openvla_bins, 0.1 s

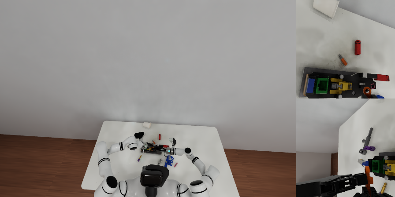R 44 482 1133, -88 11 46, 43 60 68, 7. L 32 457 1143, 42 46 78, 91 -24 -35, 12. Camera 1338, 0 -66 -75

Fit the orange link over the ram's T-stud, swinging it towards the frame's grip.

128 128 128 128 128 128 83 128 128 128 128 128 128 0
